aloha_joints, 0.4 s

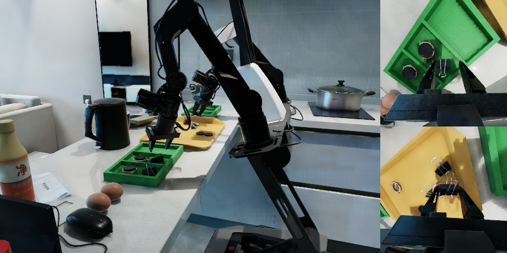R joints 34 118 -44 -24 -16 51, 332 -138 61, 40 12 -91, -34 -90 -27, 42. L joints 20 108 -20 -33 -24 53, 276 369 59, 38 -23 -90, -61 -79 -6, 49. Camera -152 1132 389, 37 -89 -28, -92 -38 0
[0.356, 1.882, -0.348, -0.577, -0.422, 0.924, 0.48, 0.593, 2.052, -0.765, -0.412, -0.273, 0.886, 0.41]

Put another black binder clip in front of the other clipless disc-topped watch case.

[0.071, 1.866, -0.440, -0.497, -0.234, 0.783, 0.48, 0.463, 1.985, -0.656, -0.475, -0.214, 0.695, 0.30]
